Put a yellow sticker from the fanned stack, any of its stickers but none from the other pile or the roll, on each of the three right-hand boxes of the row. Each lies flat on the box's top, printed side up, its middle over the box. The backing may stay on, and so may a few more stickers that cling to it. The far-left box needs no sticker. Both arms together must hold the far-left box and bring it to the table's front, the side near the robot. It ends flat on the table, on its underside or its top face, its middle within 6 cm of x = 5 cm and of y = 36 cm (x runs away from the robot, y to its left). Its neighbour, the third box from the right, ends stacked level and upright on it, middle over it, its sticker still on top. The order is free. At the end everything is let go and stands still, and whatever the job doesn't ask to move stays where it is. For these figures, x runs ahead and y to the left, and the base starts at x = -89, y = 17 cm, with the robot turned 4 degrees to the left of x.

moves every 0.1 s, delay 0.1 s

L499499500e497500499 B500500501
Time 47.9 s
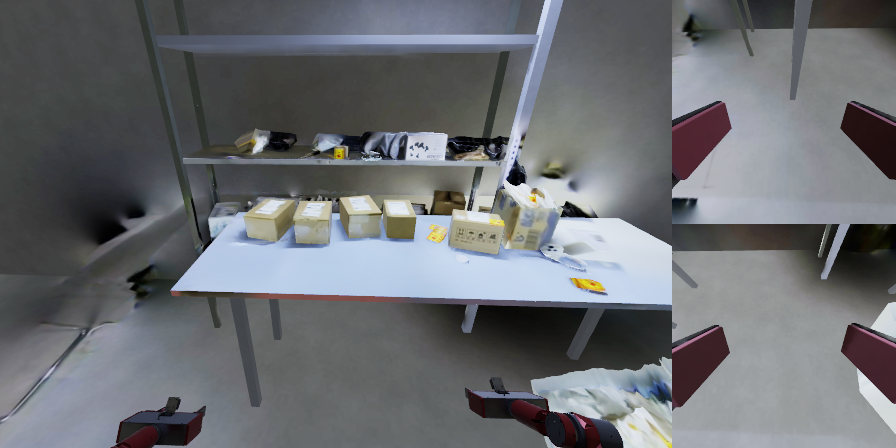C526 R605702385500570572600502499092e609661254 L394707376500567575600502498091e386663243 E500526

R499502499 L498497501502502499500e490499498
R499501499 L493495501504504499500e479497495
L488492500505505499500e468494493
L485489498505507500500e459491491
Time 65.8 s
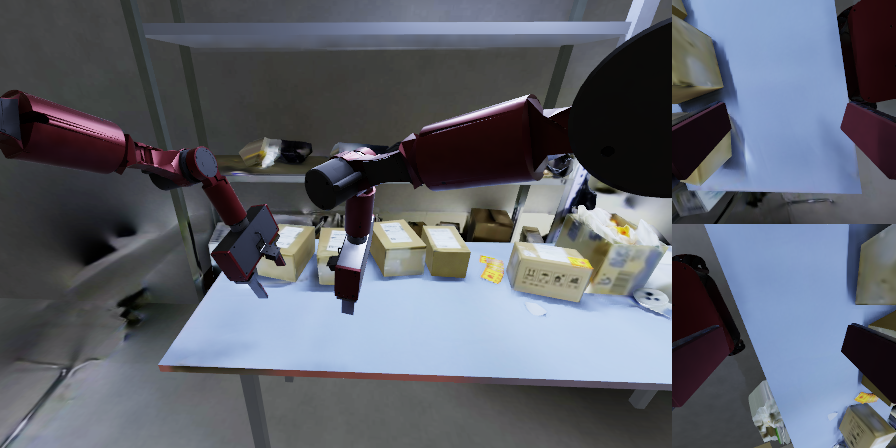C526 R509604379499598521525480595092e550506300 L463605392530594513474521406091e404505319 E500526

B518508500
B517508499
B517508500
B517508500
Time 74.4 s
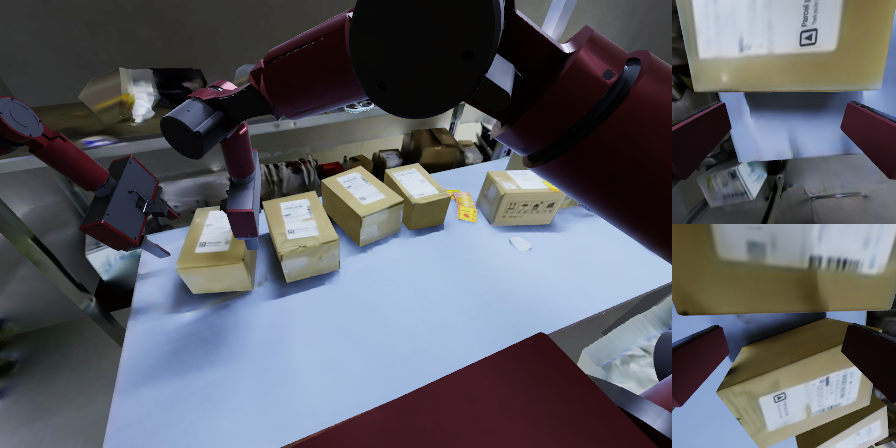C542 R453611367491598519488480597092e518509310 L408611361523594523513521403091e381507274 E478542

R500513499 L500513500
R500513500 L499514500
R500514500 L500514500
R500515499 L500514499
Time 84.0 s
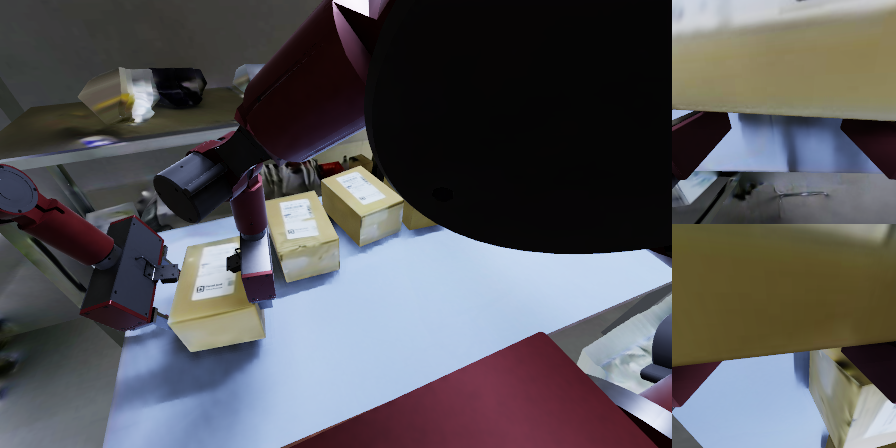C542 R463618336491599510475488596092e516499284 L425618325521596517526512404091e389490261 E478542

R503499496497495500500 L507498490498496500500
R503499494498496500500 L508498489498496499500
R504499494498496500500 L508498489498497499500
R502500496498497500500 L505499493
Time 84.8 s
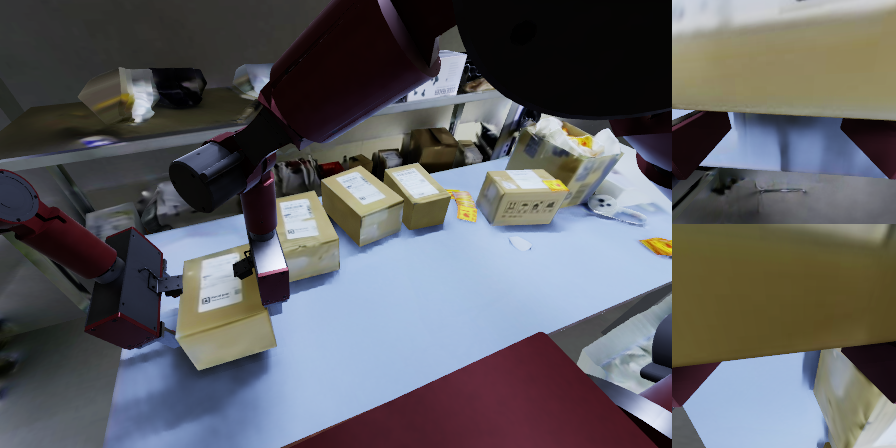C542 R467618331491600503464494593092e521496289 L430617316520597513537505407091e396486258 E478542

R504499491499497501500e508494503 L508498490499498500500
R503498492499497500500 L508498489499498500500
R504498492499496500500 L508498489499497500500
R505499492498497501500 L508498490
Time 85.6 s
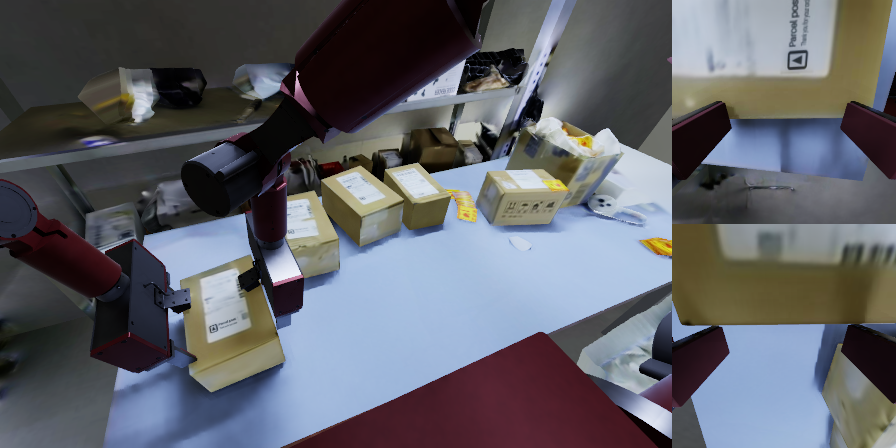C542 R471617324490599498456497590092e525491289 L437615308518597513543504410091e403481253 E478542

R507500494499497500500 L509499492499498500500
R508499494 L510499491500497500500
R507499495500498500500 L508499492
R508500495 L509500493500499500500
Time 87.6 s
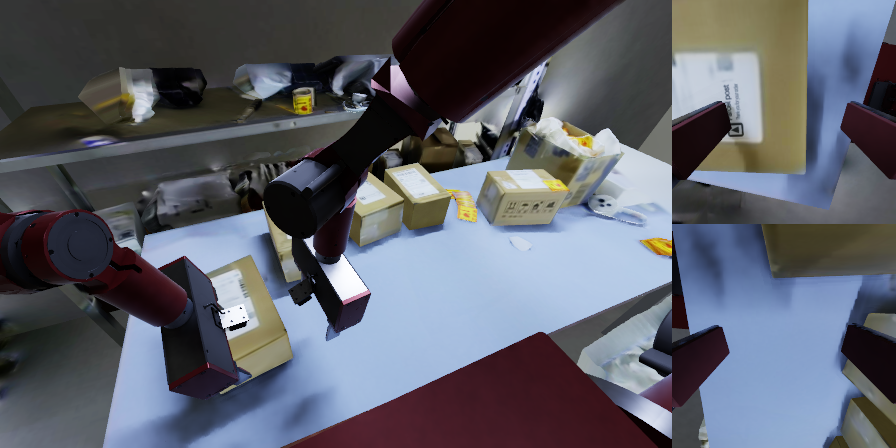C542 R491617320488599502451492587092e536482284 L458615302516597518548509413091e423480248 E478542

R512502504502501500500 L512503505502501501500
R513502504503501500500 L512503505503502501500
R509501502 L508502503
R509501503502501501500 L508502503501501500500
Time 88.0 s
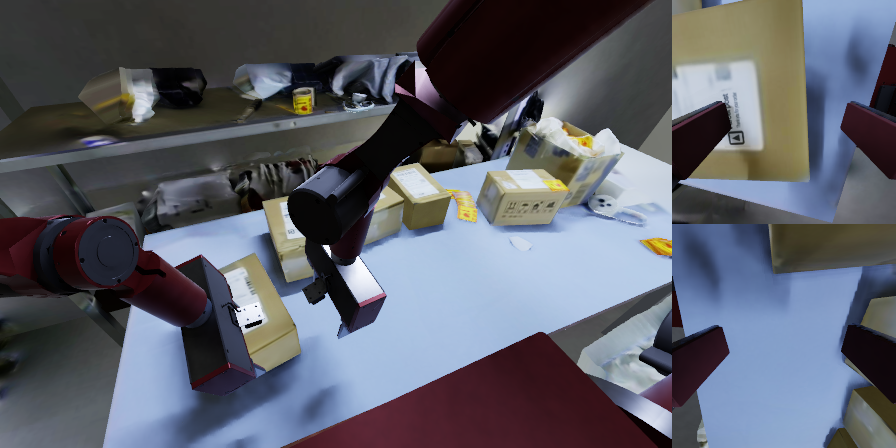C542 R496618321487599505453489587092e537481283 L463616305515596522546513412091e428481248 E478542

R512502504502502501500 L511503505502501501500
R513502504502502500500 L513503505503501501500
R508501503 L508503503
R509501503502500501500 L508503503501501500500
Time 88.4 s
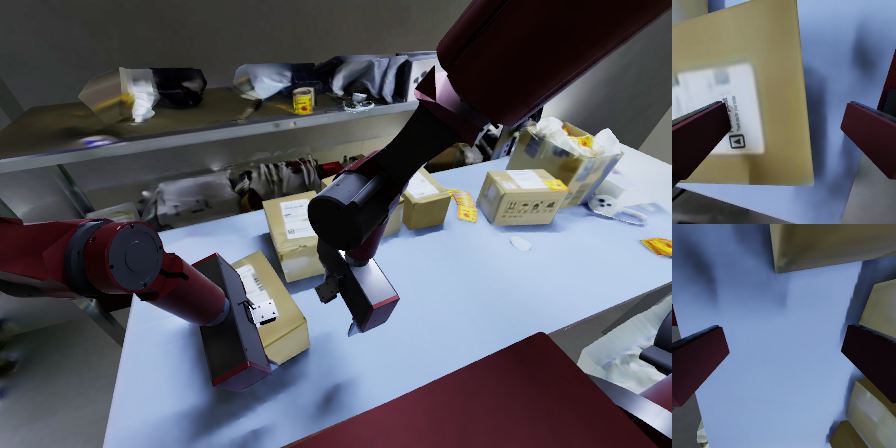C542 R500618323487599508455486588092e538480281 L467616307515596525545516412091e431482248 E478542

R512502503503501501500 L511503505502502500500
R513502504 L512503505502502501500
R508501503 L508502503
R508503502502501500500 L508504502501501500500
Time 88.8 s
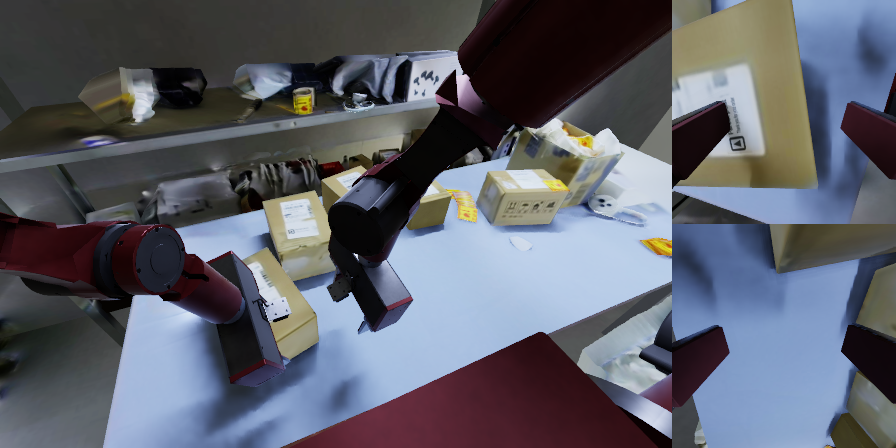C542 R505619325486598512456483588092e539479280 L472617309515595528544519412092e435484249 E478542

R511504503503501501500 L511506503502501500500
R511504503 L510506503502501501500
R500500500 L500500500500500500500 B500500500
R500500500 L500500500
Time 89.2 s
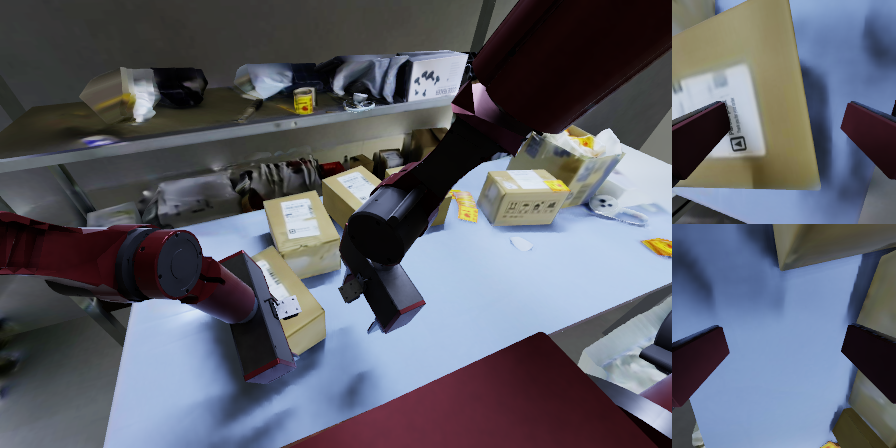C542 R511620326485598514458481589092e541479280 L476617312515594530542521412092e438485250 E478542

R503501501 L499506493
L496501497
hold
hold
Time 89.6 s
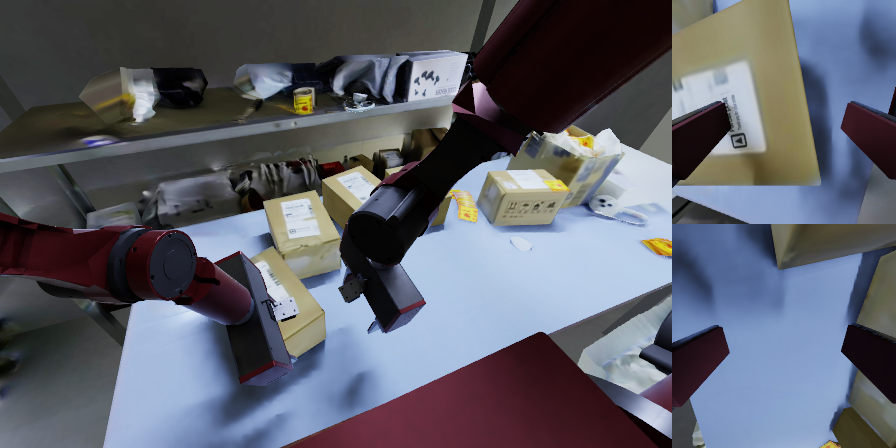C542 R511620326486598514458481589092e541479280 L476618311516594529541521411092e437485251 E478542

hold
R497497502 L500494499
R493493504 L500488499
R492492505 L500486500
R494493504 L500488501
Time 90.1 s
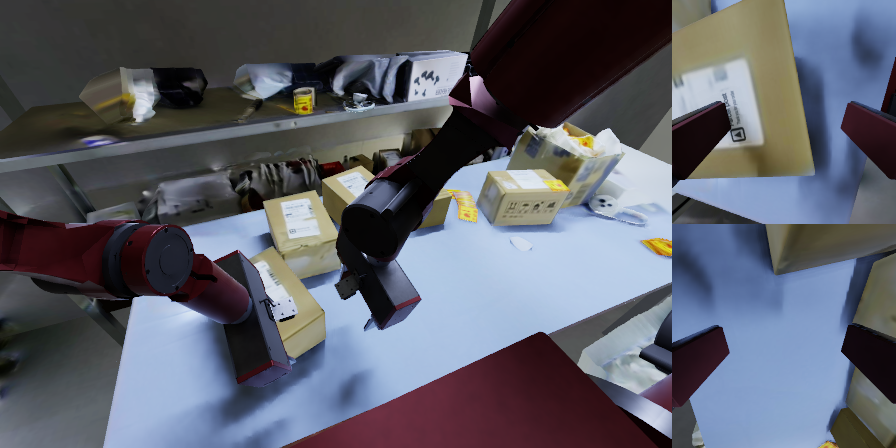C542 R509619326485598514458481589092e541479280 L475617310515595528541520411092e437484249 E478542

R493493504499499500500 L497489501500499500500
R492492504497498501500 L494488500498498499500
R492492505496497501500 L493488501498498499500
R493492504496497500500 L493488501498497499500
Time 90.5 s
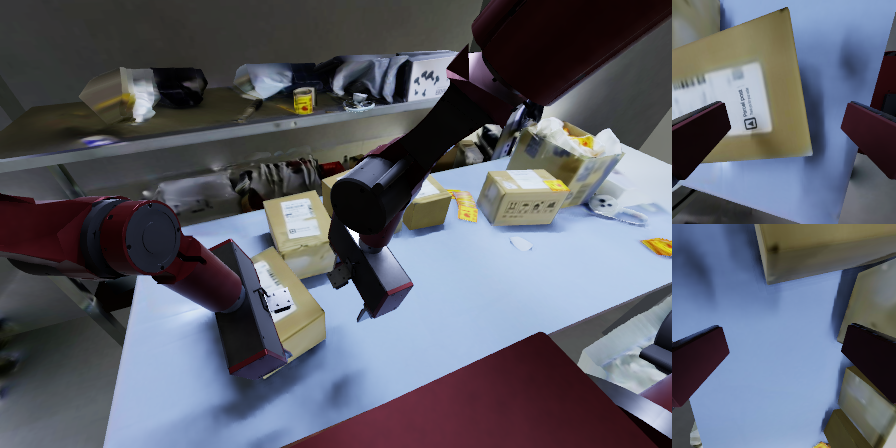C542 R506615329484598511456483588092e544478283 L474611310516595526543518411092e435481246 E478542

R495494503497498500500 L495491500
R494495503497498501500 L493495501499498499500
R492494504497498501500 L488497501498498498500
R492493505497498501500 L487497500498498498500
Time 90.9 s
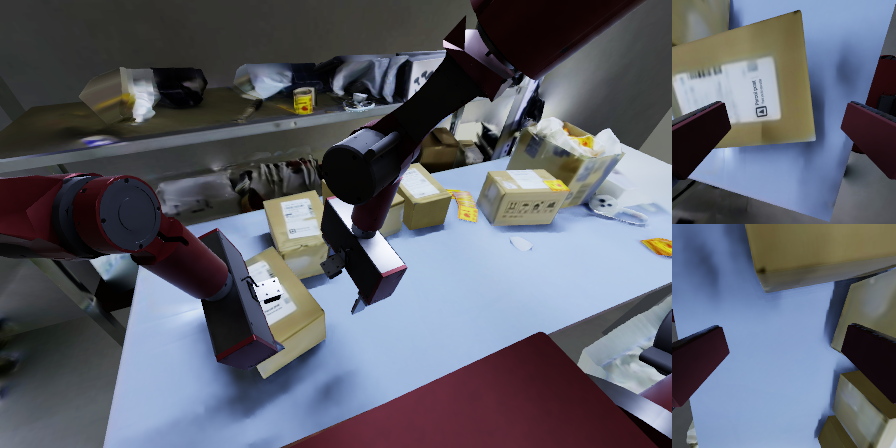C542 R501612330483598506452487587092e546477289 L469607310516595525548515414092e432479242 E478542

R492493505496497501500 L487497500498497499500
R492494504496497501500 L486497500498497499500
R495496503 L492498500
R494497503498498500500 L492499500498499499500
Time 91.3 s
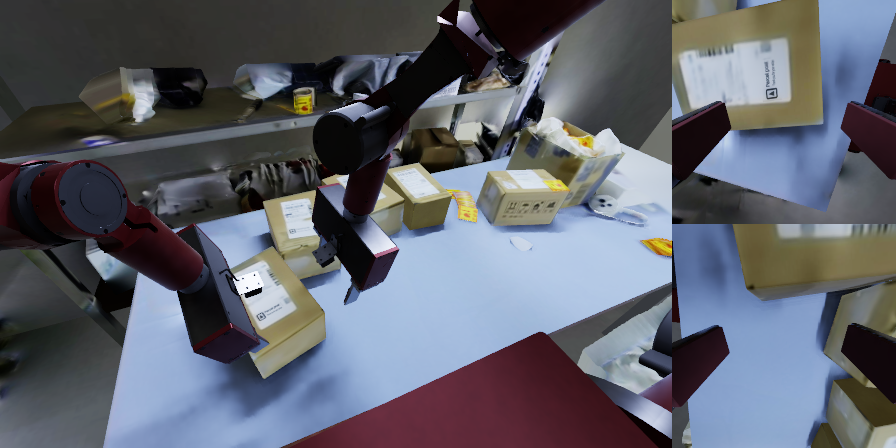C542 R498609332482598500449490585092e549477295 L464605310516596524552512415092e428478243 E478542

R492497504497497500500 L489499500498498499500
R493497504497498500500 L489498501499498499500
R493497504497498501500 L489498500498499499500
R493497503497498501500 L490499500498498499500
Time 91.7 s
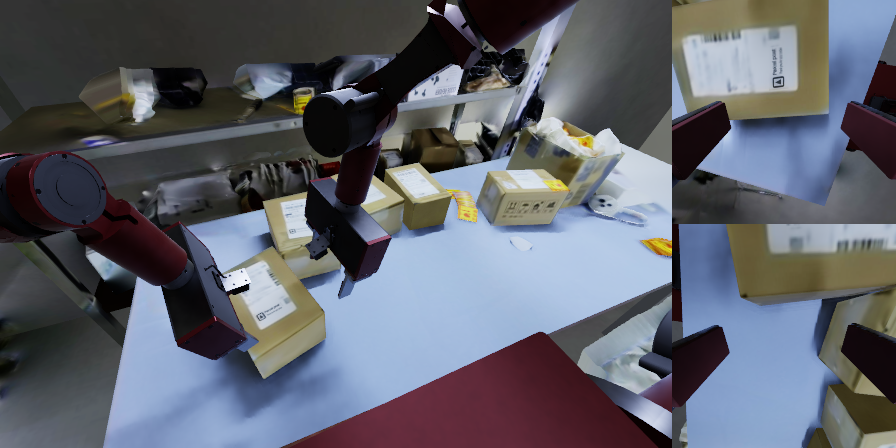C542 R494607333481598496446493584092e550478300 L459605310517596521554509417092e424477243 E478542

R494497503 L492499500
R495498503498498500500 L493499500499499499500
R498500502 L496500500
R497500502 L496500501499499499500
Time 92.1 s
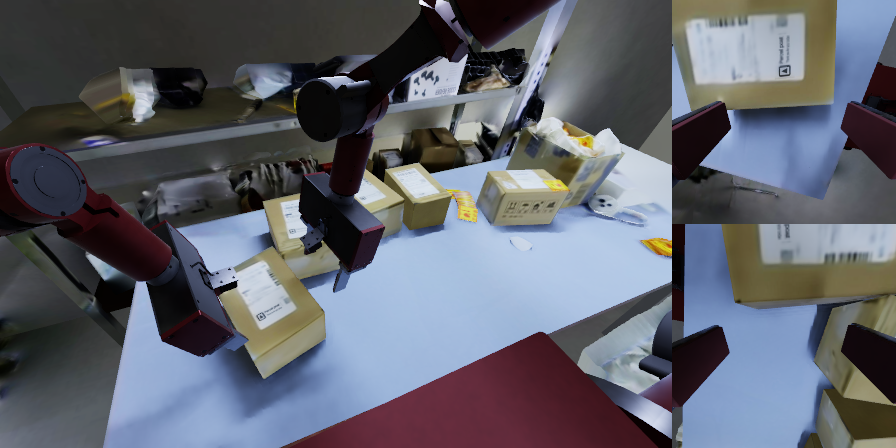C542 R492606335481598492444496583092e550479304 L456604309518596520556506418092e421477243 E478542

R496499502499499500500 L495499501
R496499502498499501500 L494499500
R497499501498499501500 L495499500499499499500
R497499501 L496500500
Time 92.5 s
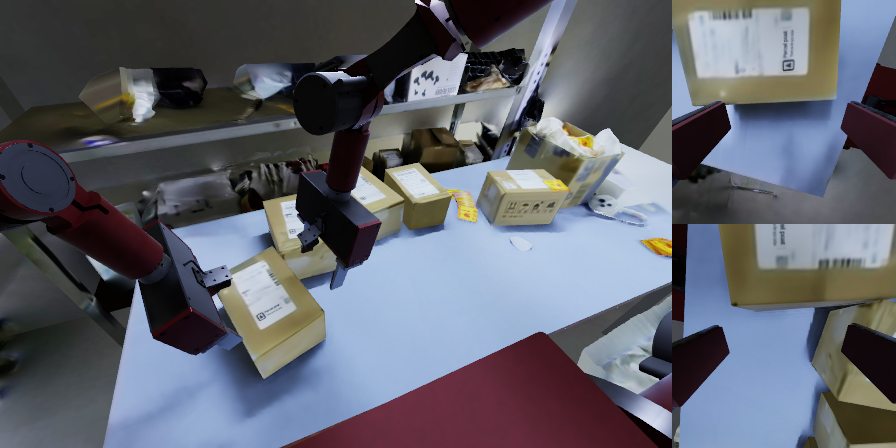C542 R491605336480598490443497582092e551480306 L454604309519596519557504418092e419477244 E478542

R497499502499499500500 L496500500
R497499502 L496500501500499500500
R498500501499499500500 L496500501
R498500500 L497499500499500500500
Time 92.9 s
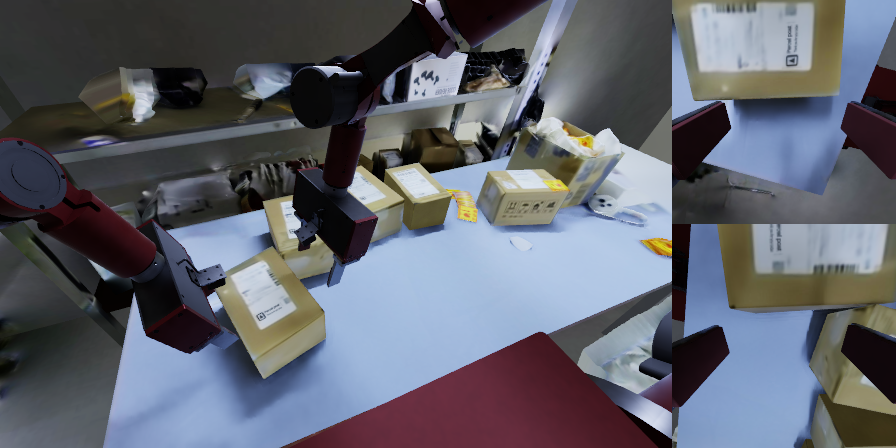C542 R489605336480597488442498581092e551481308 L452604309519596518558504419092e417477244 E478542

R498500501499499500500 L498499500
R498500501 L498500501500499499500
R499500501 L497500501
R499500501499500500500 L497500500
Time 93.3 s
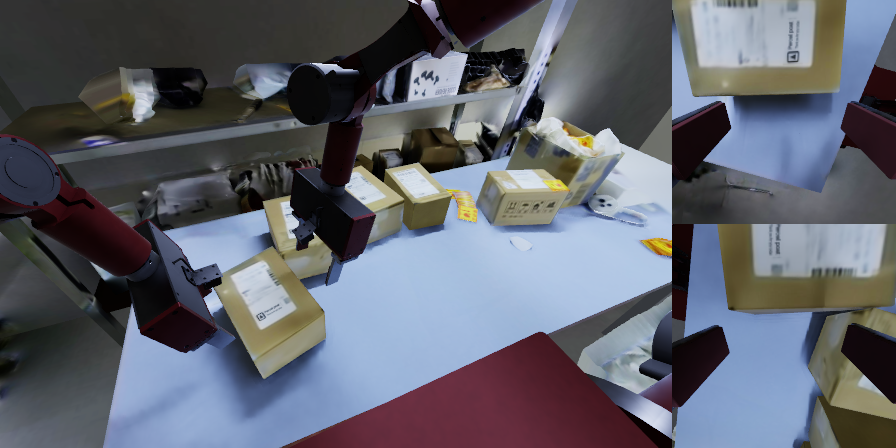C542 R489604337480597487440499580092e551482310 L451603309520597517559502419092e416477244 E478542

R498500501 L498500500
R498499501499499500500 L498500500499500500500
R498499501 L497500500
L497500501500499500500
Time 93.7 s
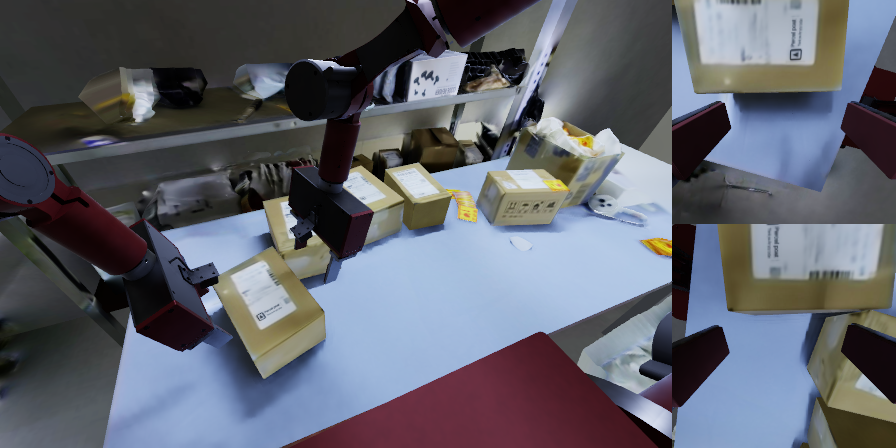C542 R488604337480597485440500580092e551482311 L450603309520597517560501420092e415476244 E478542

R499500500499499500500 L497500501
R498500500 L498500500
hold
hold
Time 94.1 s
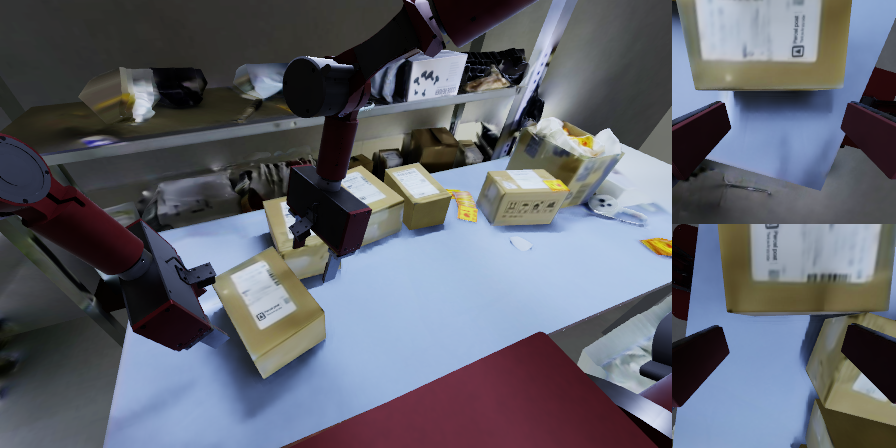C542 R487604338480597484439500579092e551483312 L449603309520597516560501420092e415477244 E478542

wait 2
R499506501 L500506500499500500500
R499512501 L501512500
R499513500 L501514500
R498513501 L501514500
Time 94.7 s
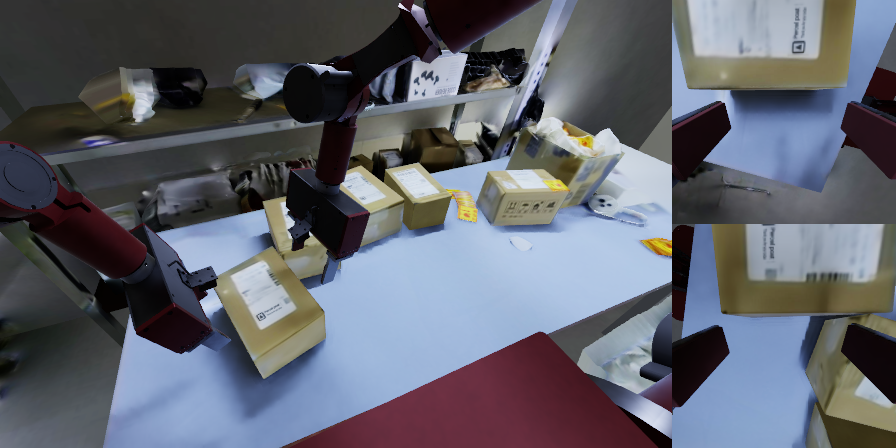C542 R486606338480597484439501579092e550484314 L449606309520597516560500420092e414478246 E478542

R498513501 L501514500
R499509500 L501510500500499500500
R500510500 L501510500
R500513500 L500513500
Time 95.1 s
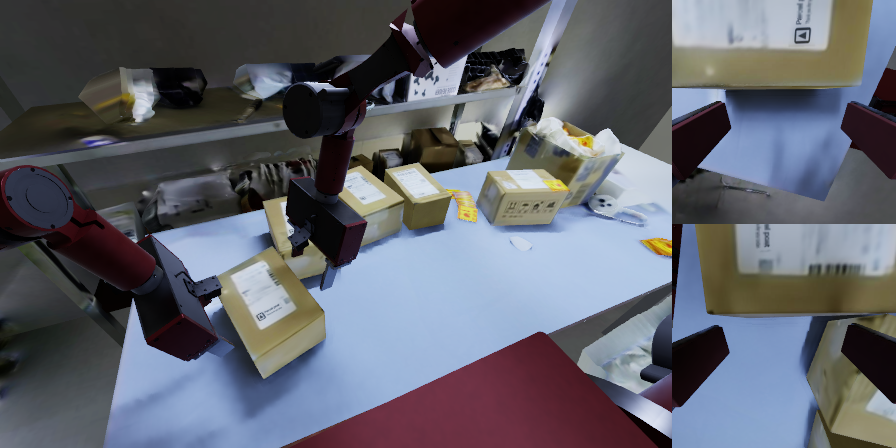C542 R486611338480597484439501579092e548486315 L449611309520597516561501421092e414480250 E478542

R500515500 L500515500
R500515500 L500515500
R500512500 L500512500
R500512500 L501512500
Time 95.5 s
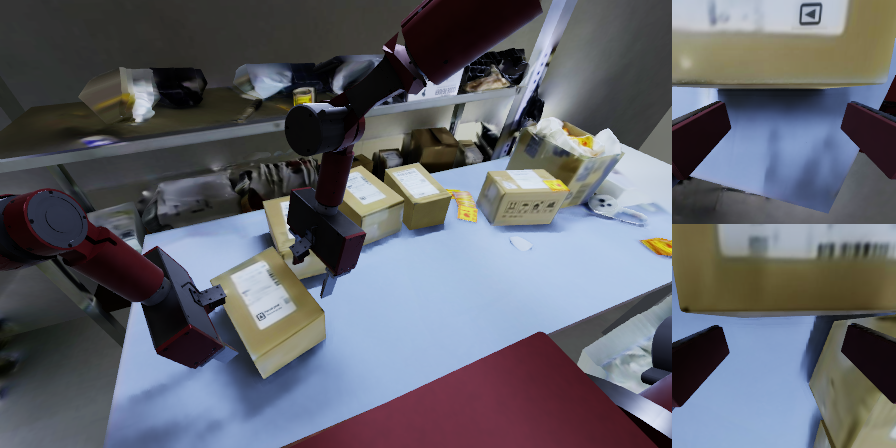C542 R486617338480597484439501579092e546489318 L449617309520597516561500421092e413483254 E478542

R500514500 L500514500
R500514500 L500515500
R500514500 L500514500
R500511500 L500511499
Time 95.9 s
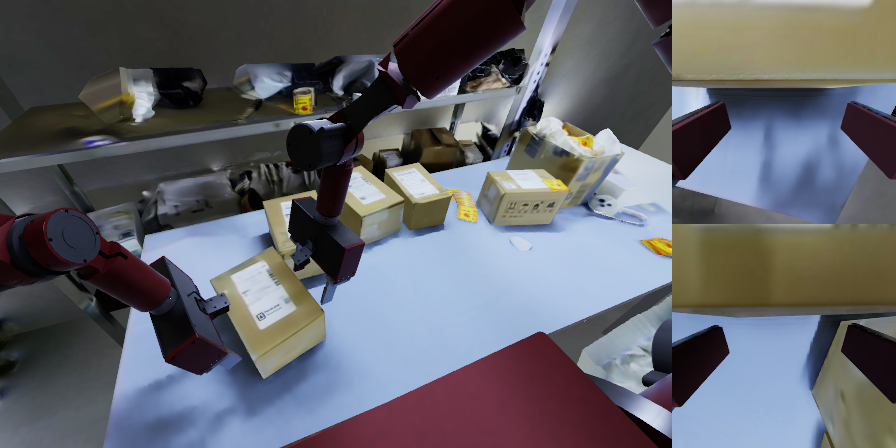C542 R486622338480597484439501579092e544491320 L449622309520597516561500421092e412486258 E478542

R498509498 L503509501
R496508496 L505508504
R496506497 L504506503
R496503497 L504503502
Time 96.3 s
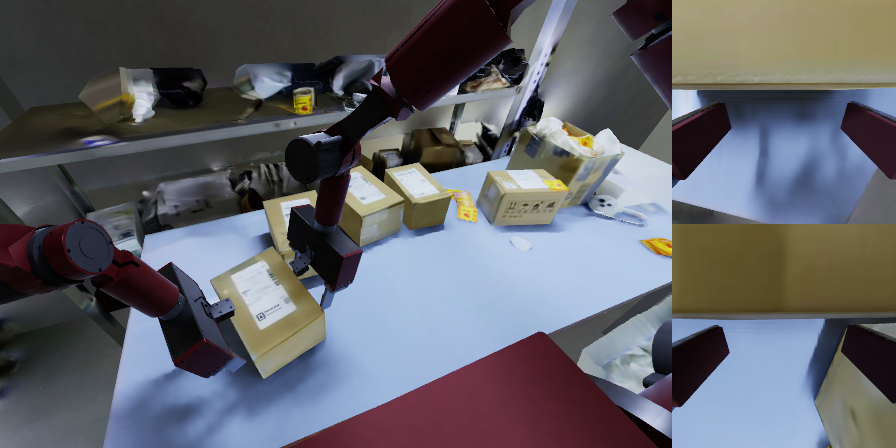C542 R485626337480597484439500579092e542493320 L450626310520597516561500421092e413488261 E478542

R496501497 L504501503
R495500496 L504500504
R495500496 L505500504
R497501498 L504501502
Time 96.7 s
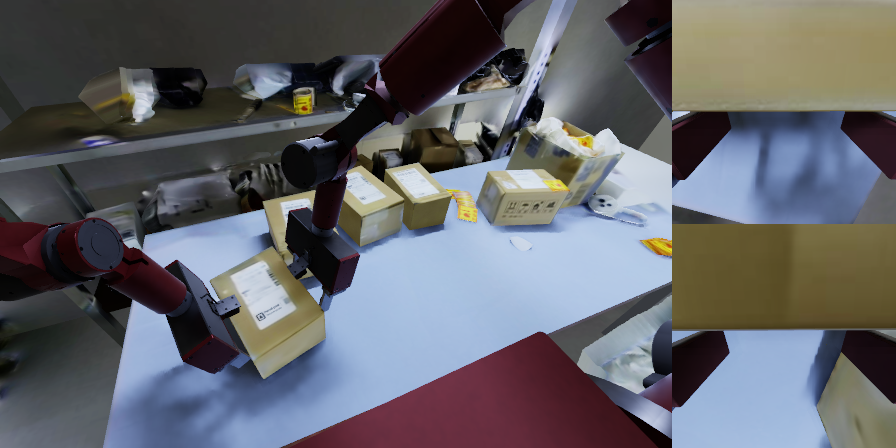C542 R484627336481597484439501579092e540494320 L452627312520597516561501421092e414489262 E478542

R499498499 L502497500
R499494499 L501494500
R499490499 L500490501
R499487500 L500487501
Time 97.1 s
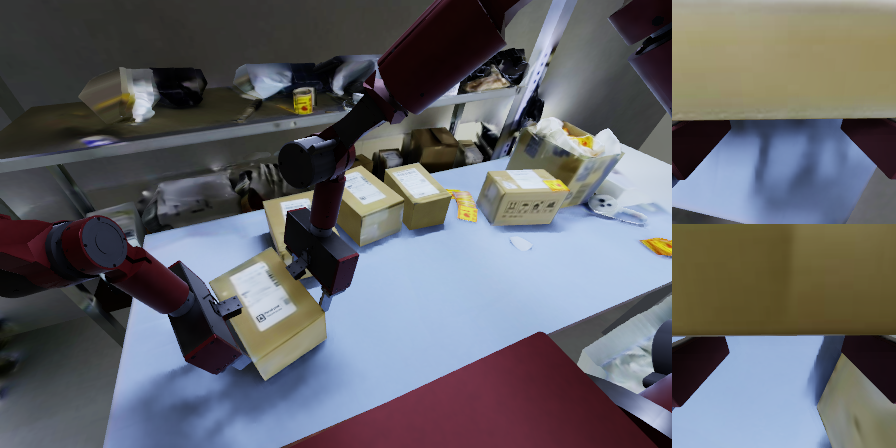C542 R484625335482597484439501579092e540493319 L453626311520597514561499421092e415489262 E478542

R499486500 L501486501
R499491500 L501491501
R499497500 L500497501
hold
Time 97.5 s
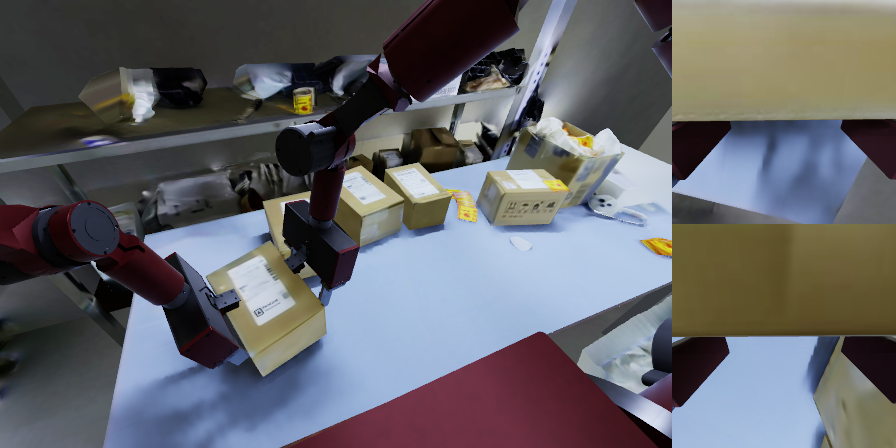C542 R484621335482597484438501579092e541491317 L453622311520597514561499421092e416486259 E478542

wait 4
R503500496 L505500497500501500500
R507500492 L509500494500502500500
R507500491499501501500 L508500494
R508500492500502501500 L508500494501502500500
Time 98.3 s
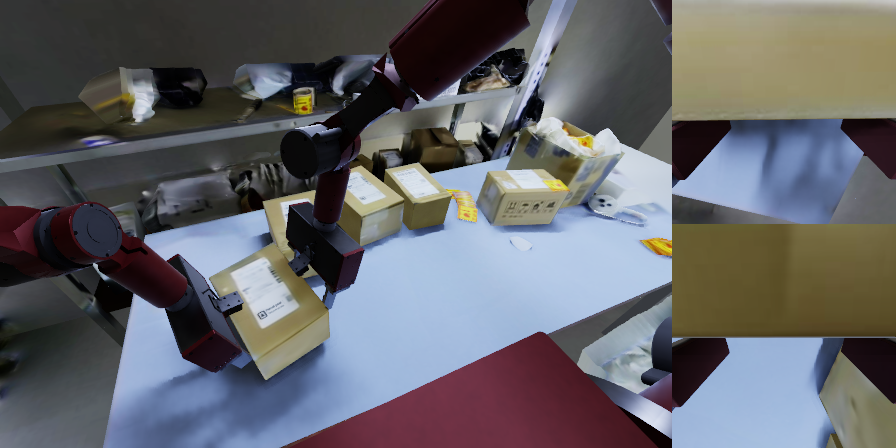C542 R486621334482597484439501579092e542490316 L454621310520597514561499421092e417486258 E478542

R510500492500502500500 L509500495501503500500
R510500492500502500500 L510500495
R510500492500502500500 L510500495500503499500
R505500495 L506500497
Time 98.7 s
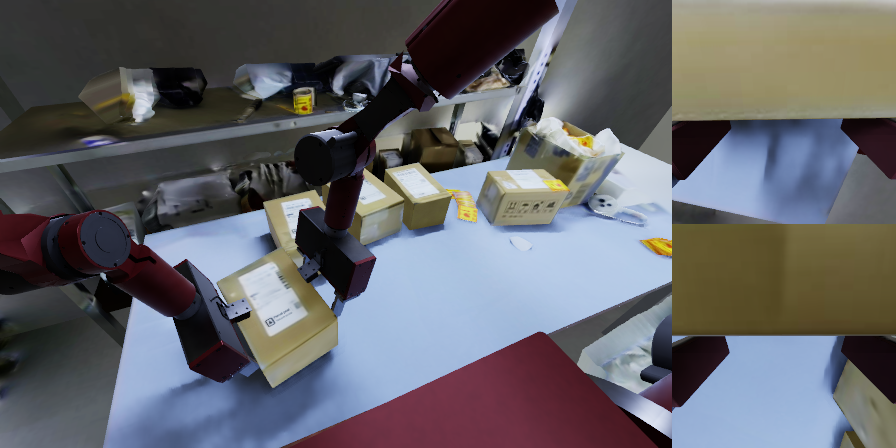C542 R491621330481597484441501581092e545487314 L458621307520597514558499419092e419486257 E478542

R506500497500502501500 L507500499500502500500
R510501495500503501500 L510500499501503500500
R511500494500503500500 L511501499501503500500
R510500495500503500500 L510501499500503500500
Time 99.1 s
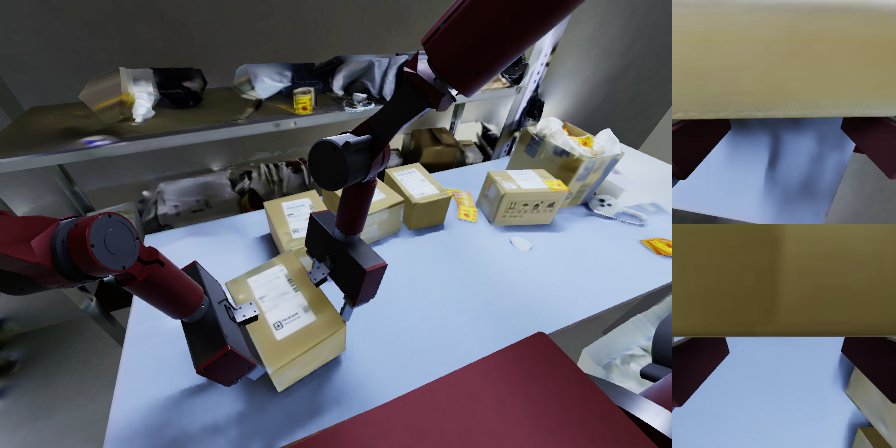C542 R495621328480597485444501583092e547485312 L462621306521597513555499417092e420486257 E478542

R511500497500503500500 L510501501500504500500
R512501498500504500500 L511501502500505500500
R512501498500504501500 L511501503500505500500
R512501498500504501500 L511501503501504500500
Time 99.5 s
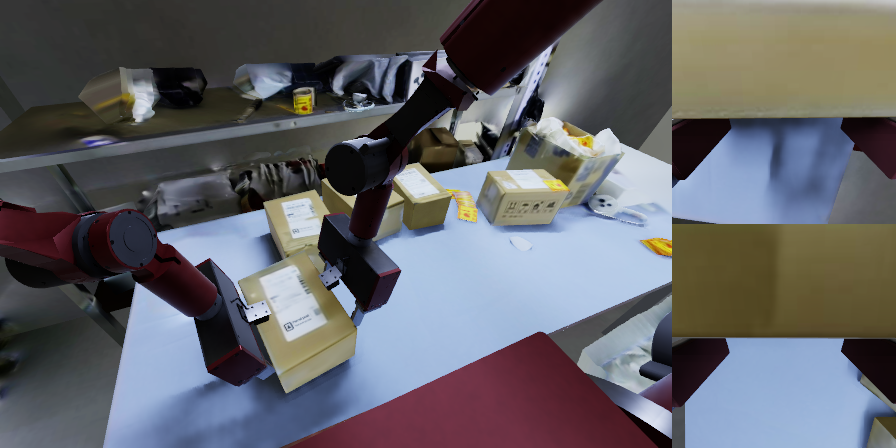C542 R499622326480597486448502585092e548483311 L465621306522597512551499414092e422487258 E478542

R512501499500504500500 L511501504501504500500
R513501499500504500500 L512501505500505500500
R508500499 L508501503500504500500
R508501500500503500500 L508502503500503500500
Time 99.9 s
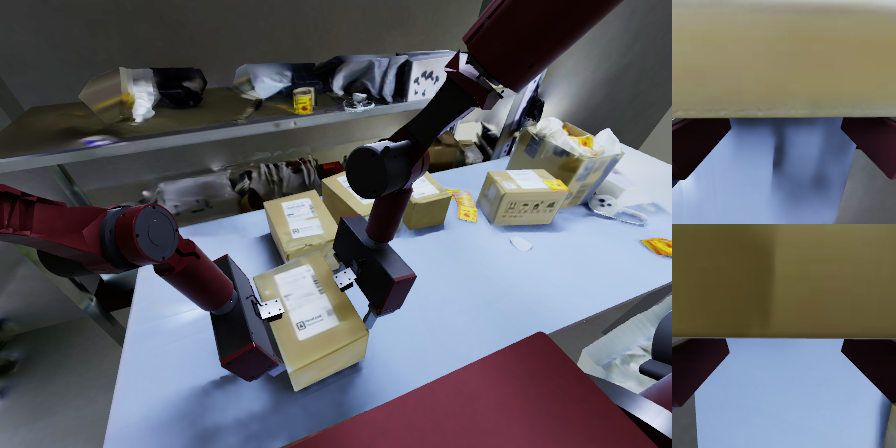C542 R506622326479597487454502589092e552481311 L470622308522597511545500411092e425489259 E478542

R511503500500504500500 L511503505500504500500
R510504499500503500500 L510504504500504500500
R507507500500502501500 L507507503
R505510500500502501500 L505510503501502500500
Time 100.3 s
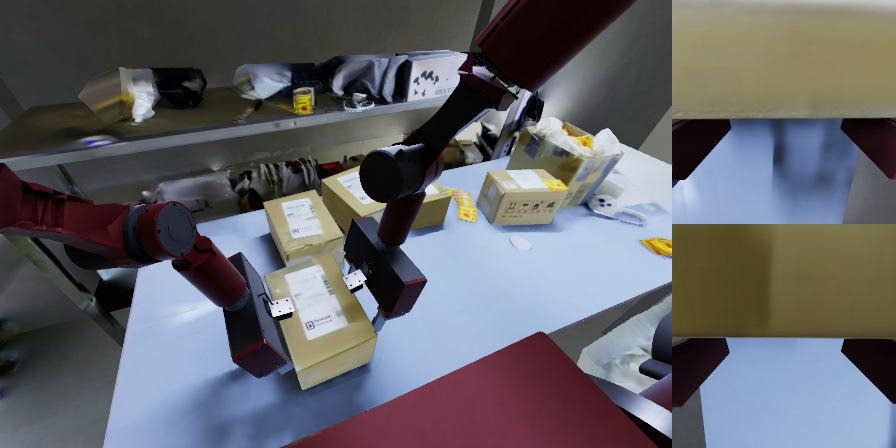C542 R510623325478597488458502591092e553481311 L474623309523597510541500409092e427491261 E478542

R502510500 L503510502
R500508500 L501508500
R503504501 L497504498
R507501503 L493501497
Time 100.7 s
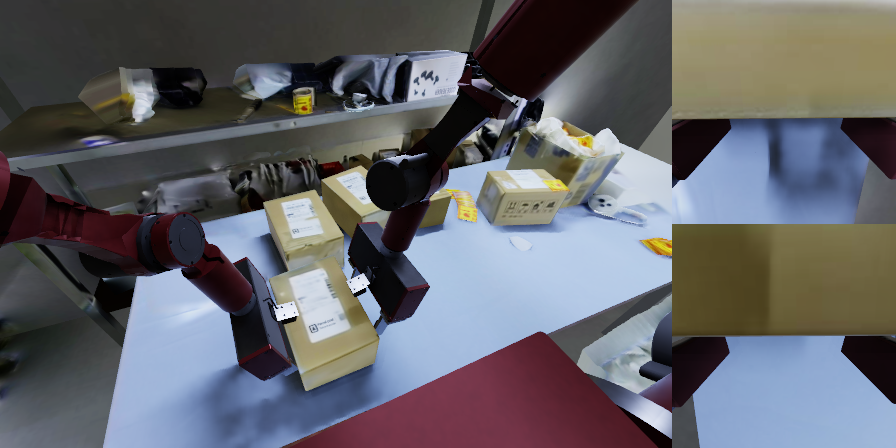C542 R511626326477597489460501592092e553482314 L475627310523597510540500408092e427493263 E478542

R510499505 L490499496
R511498506 L489498495
R507493503 L494493498
R501488500 L498488500
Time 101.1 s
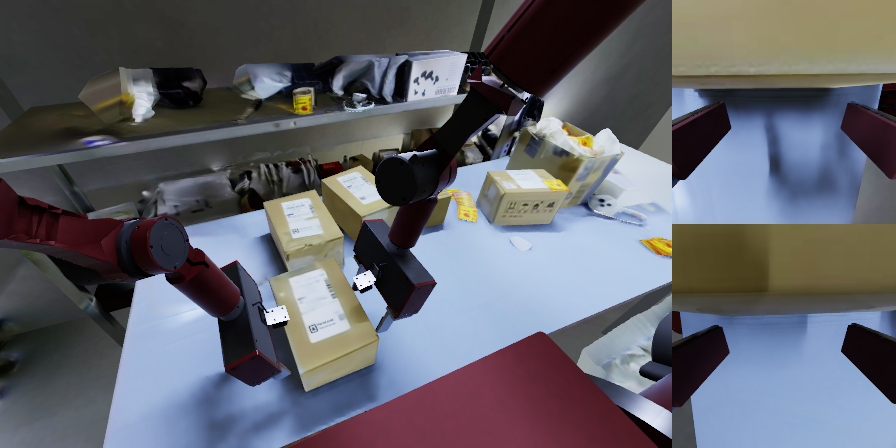C542 R514626327476597489460501592092e556482315 L471626308523597510540500408092e424492263 E478542

R500486501 L499486500
R500487501 L500486500
R500488500 L500488500
R500488500 L500488500
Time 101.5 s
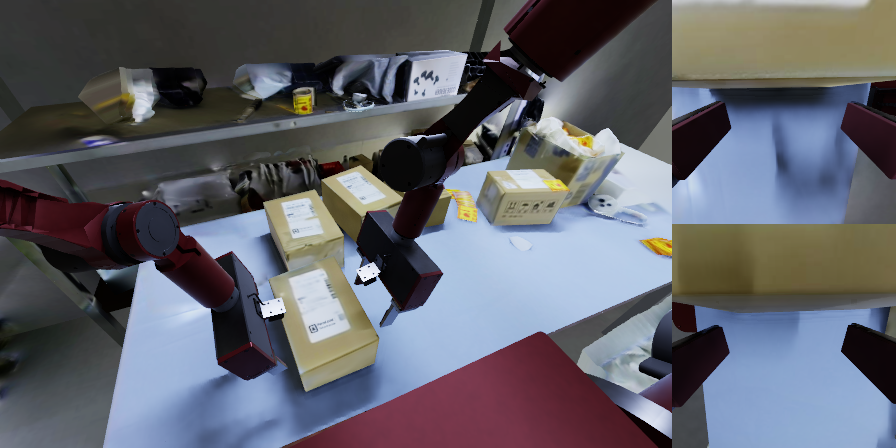C542 R515621328477597489460501591092e559479312 L471621308523597510540500408092e424489260 E478542

R500487501 L500487500
R500486501 L499486500
R500486501 L499486500
R501488500 L500488501
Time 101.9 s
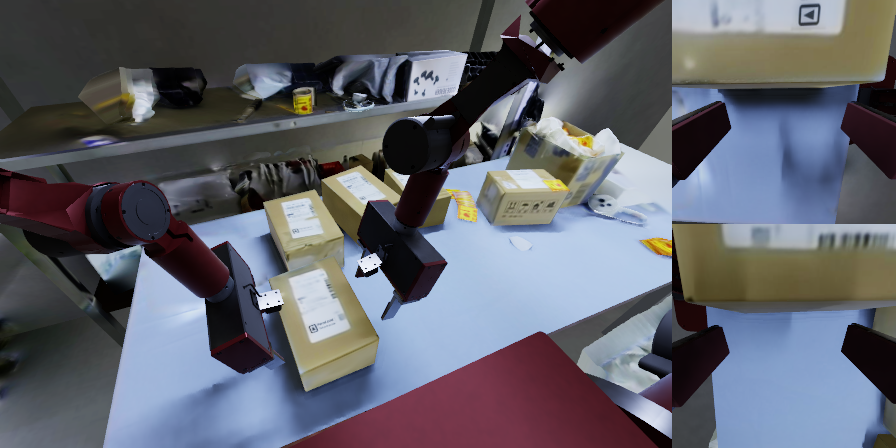C542 R515614328477597489459501591092e562476308 L471615308523597510540500408092e423486256 E478542

R500494500 L500494500
hold
hold
hold
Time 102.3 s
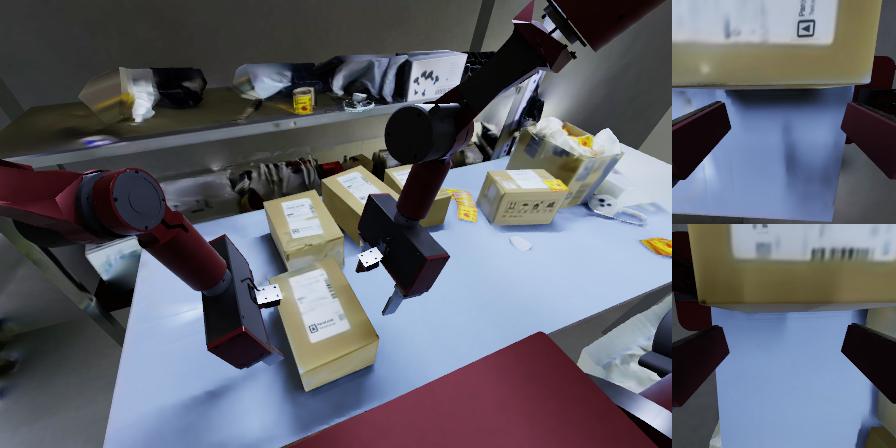C542 R515612328477597489459501591092e564475306 L471612308523597511540500408092e423485254 E478542

hold
L500499508e499502503
L499495530503501500500e498507510
L495492554507502500500e497513517
L489489572509502501500e497518523
L483487582510502503500e497522526
